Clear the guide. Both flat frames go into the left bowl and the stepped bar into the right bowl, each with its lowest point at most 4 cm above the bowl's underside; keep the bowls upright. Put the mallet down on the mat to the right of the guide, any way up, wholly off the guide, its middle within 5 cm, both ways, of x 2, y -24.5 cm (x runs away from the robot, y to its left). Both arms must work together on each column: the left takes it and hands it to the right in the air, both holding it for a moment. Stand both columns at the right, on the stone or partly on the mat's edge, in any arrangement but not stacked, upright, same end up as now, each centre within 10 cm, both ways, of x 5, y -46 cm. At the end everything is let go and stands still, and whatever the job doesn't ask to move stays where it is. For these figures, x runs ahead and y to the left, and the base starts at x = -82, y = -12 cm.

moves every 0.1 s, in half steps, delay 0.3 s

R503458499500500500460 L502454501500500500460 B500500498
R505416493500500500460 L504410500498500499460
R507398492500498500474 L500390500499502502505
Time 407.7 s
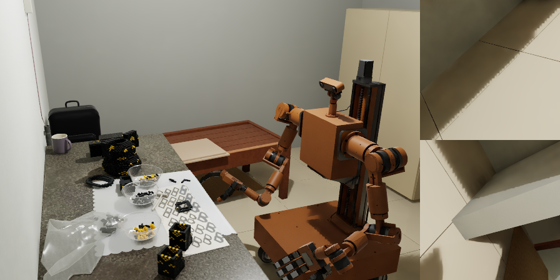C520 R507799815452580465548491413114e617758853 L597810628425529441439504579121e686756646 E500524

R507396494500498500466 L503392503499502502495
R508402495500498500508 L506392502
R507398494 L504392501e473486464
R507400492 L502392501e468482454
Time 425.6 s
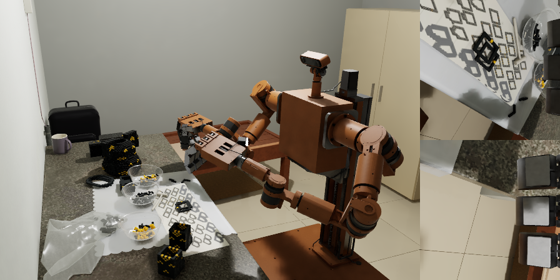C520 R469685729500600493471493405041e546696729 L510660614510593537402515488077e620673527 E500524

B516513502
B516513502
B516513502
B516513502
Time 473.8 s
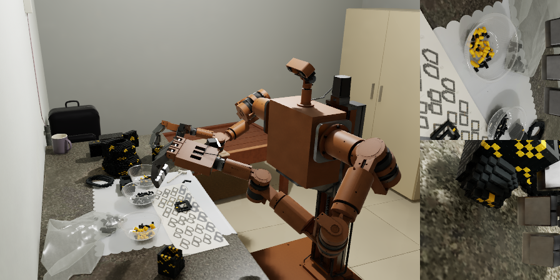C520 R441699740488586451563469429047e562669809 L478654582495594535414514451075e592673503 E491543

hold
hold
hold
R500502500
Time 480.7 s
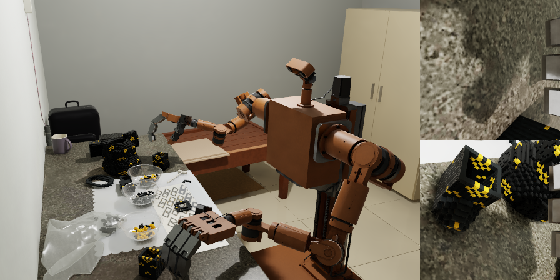C520 R442680739486586451564470429079e560661812 L480701524478597509498509400074e601696524 E491543

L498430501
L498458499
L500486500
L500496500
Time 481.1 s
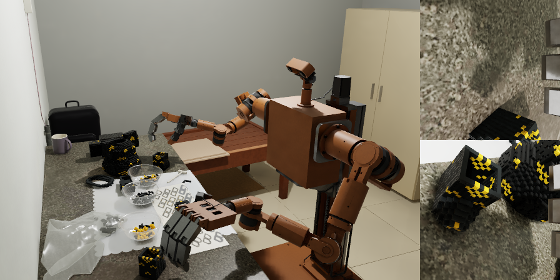C520 R442680739486586451564470429079e560661812 L480688524478597509499508400074e598694524 E491543

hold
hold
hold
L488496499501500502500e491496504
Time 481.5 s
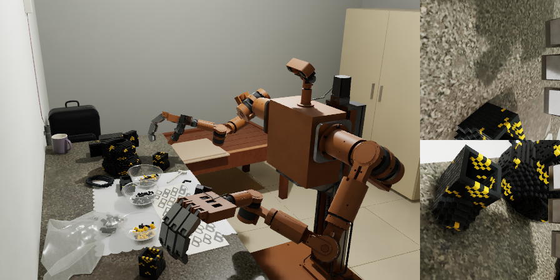C520 R442680739486586451564470429079e560661812 L480683524477597509498509400074e596692524 E491543

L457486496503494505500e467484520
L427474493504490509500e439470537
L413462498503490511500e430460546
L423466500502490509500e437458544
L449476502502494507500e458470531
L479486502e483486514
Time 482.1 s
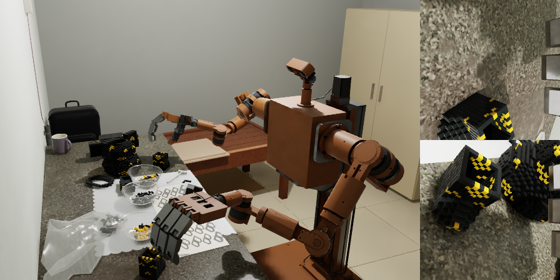C520 R442680739487586451564470429079e560661812 L467681523472596510504511401075e588689529 E491543

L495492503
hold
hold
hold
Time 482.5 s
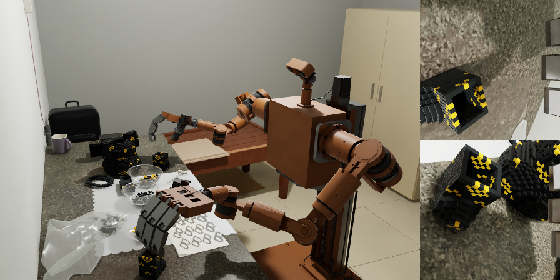C520 R442680739486586451564470429079e560661812 L460676523468594510505512401075e581684534 E491543

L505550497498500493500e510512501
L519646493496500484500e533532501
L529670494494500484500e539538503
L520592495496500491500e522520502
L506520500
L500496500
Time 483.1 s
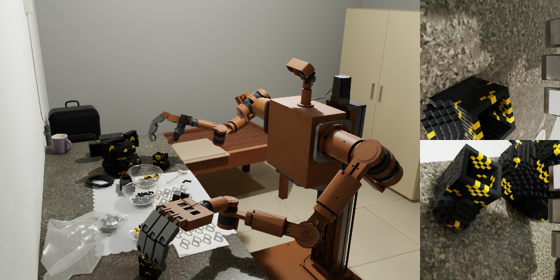C520 R442680739486586451564470429079e560661812 L462695523474596509506511401074e584687534 E491543

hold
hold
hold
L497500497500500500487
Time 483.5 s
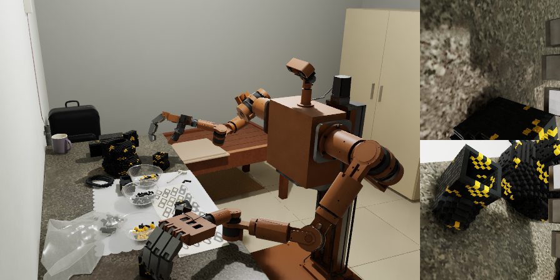C520 R442680739486586451564470429079e560661812 L465702522477597508507509401074e587690534 E491543

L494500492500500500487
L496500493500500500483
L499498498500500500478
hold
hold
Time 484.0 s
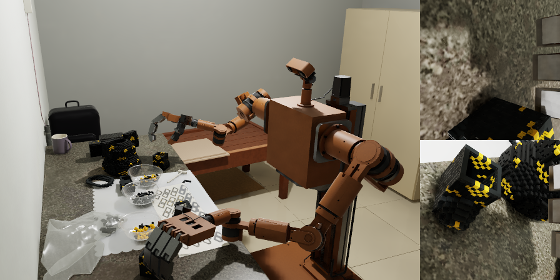C520 R442680739486586451564470429079e560661812 L464702522477597508506509401052e587690534 E491543

hold
hold
hold
hold
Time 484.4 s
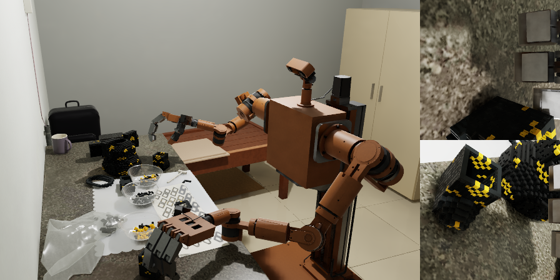C520 R442680739486586451564470429079e560661812 L464702522477597508506510401041e587690534 E491543

L501490498
L500480500
L498440499
L498404499
L498388501
L499390502
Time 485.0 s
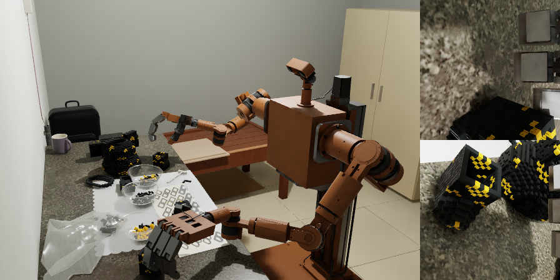C520 R442680739486586451564470429079e560661812 L464697522478597507507509401041e586688533 E491543

L499434502
L498480501
hold
hold
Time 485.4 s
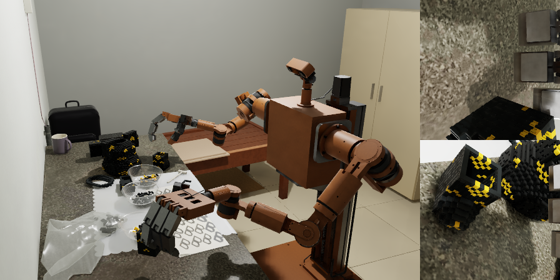C520 R442680739486586451564470429079e560661812 L463675521476597507506509401041e582684532 E491543

hold
hold
hold
L488500540501510498500e497498510
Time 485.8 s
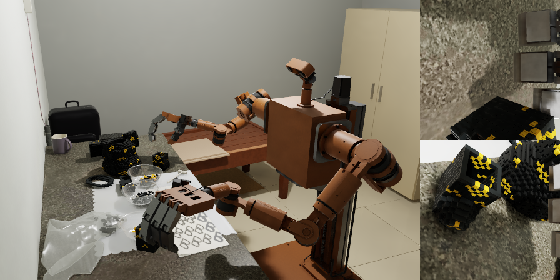C520 R442680739486586451564470429079e560661812 L463676520477597507507509401041e581684532 E491543

L467498651501540498500e493500525
L459494780501574498500e490500543
L482488868500594500500e486498556
L501490732502558501500e489498536
L533486722502556501500e492498533
L562482757498566501500e493496540
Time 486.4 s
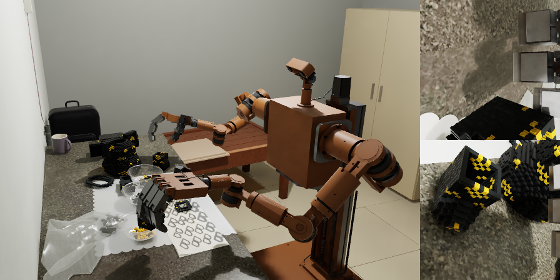C520 R442680738487586451564470429079e560661812 L458676560482597515471509405041e580684537 E491543

L563480722501558502500e493496533
L530490584500522500500e497498512
L505500512
hold
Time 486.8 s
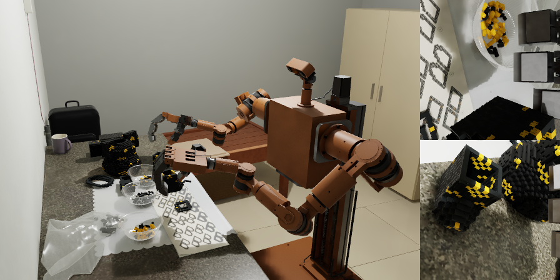C520 R442680739487586451564470429079e560661812 L466673614490597523431510428041e579684545 E491543

hold
hold
R502496494e501504498
R502488480497494503500e504514493
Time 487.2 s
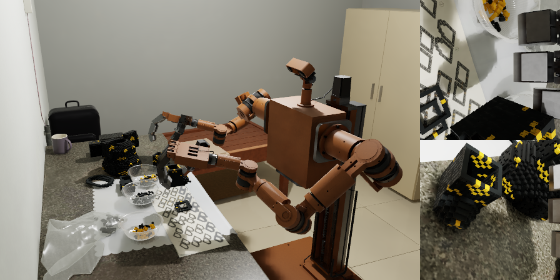C520 R442680739486586451564470429079e561662812 L468673620492597523427510432041e578683547 E491543

R501478459493486509500e508528488
R503472440494482513500e508544479
R506464423494478515500e504558470
R510460407493474517500e503568459
R517460397493470517500e502574451
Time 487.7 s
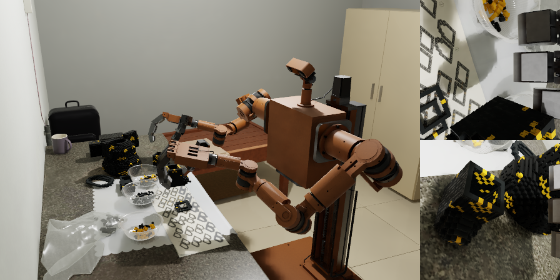C520 R443678733487584448569470434079e562666810 L468673620492597523427510432041e578683547 E491543

R522462388496468515500e498580441
R523466384498468516500e491582431
R526470381500466515500e483582420
R526480381505468512500e477578412
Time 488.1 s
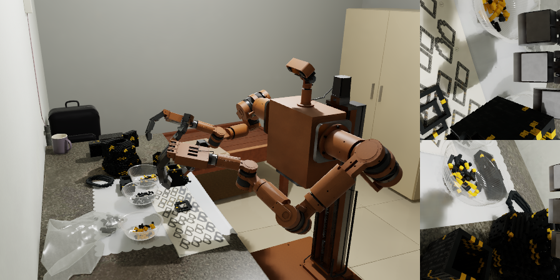C520 R445670713488580441584476451079e562680801 L468673620492597523427510432041e578683547 E491543

R526488381506470508500e469574404
R523492384507472504500e464566400
R519498391510476501500e461556397
R517502399509478498500e458544399
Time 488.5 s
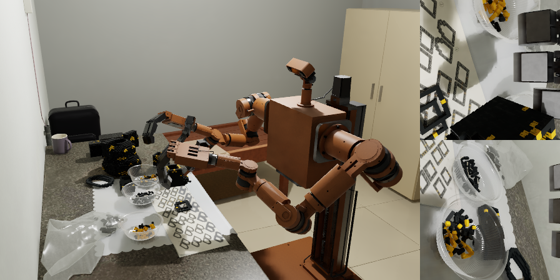C520 R452665685498580440596485476079e557698782 L468673620492597523427510432041e578683547 E491543

R514504406511480497500e460534401
R517498413507480491500e460526407
R511502426509486492500e464516415
R507502440508490494500e469510427
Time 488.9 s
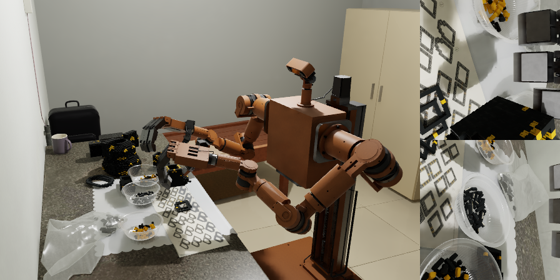C520 R455665664508584446598485491079e550708762 L468673620492597523427510432041e578683547 E491543

R506500452508492494500e475506441
R506500464505494495500e479502457
R504500480e491500474
R500500492e496500491
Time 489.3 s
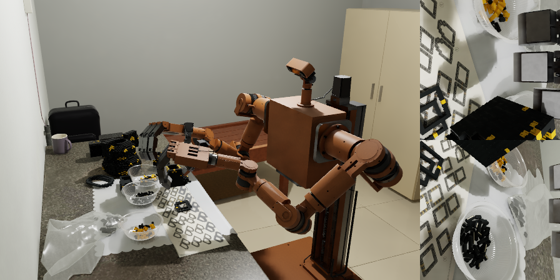C520 R458666650517586452598480499079e543711747 L468673620492597523427510432041e578683547 E491543

hold
hold
hold
hold
